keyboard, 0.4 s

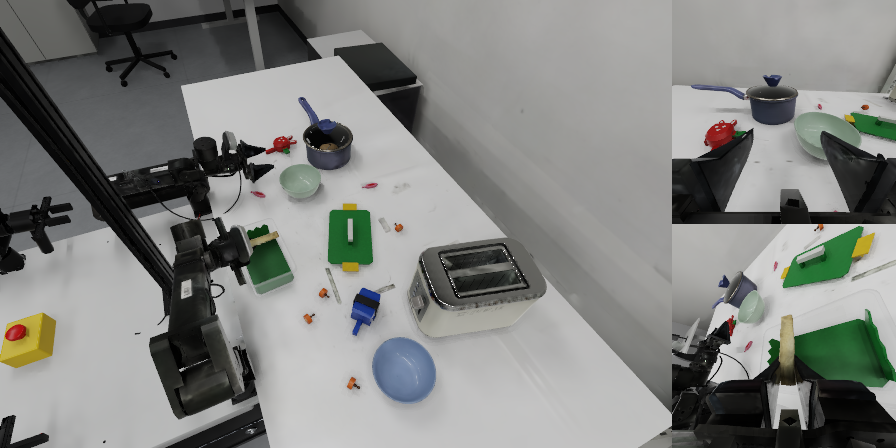R -222 702 504, 40 59 70, 36 60 -71, 15. L -224 702 843, 91 13 38, 39 -4 -92, 88. Camera 798, 0 78 63, 100 0 0

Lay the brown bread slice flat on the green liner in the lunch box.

R> z25
